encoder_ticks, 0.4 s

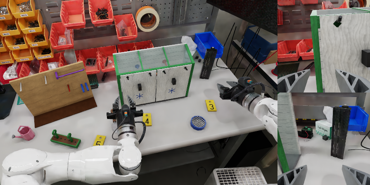R joints 25 3 -33 -101 85 11 3, 579 -402 152, 93 19 -33, 20 -98 0, 46. L joints 20 -57 11 -115 -63 -8 89, 556 54 147, 100 4 1, 4 -100 -7, 33. Camera -8 10 774, 69 -3 -73, -8 -100 -3
2333,2081,1677,898,3020,2170,2083,46,2281,1403,2171,738,1335,1955,3065,33

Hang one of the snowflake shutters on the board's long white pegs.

2333,2081,1677,898,3020,2170,2083,45,2428,1282,2019,819,1415,2053,3066,32
